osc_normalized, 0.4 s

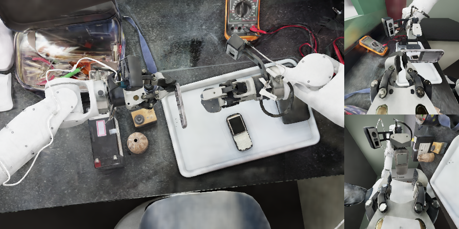R 395 -80 191, -8 99 -7, 1 -7 -100, 58. L 435 -11 188, 8 -99 -9, -100 -8 0, 1. Camera 192 17 1148, 18 -2 -98, -11 -99 0

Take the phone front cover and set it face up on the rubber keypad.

[-0.018, 0.164, 0.007, 0.098, 0.003, -0.009, 0.03, 0.000, 0.027, 0.037, -0.105, -0.019, -0.010, 0.99]
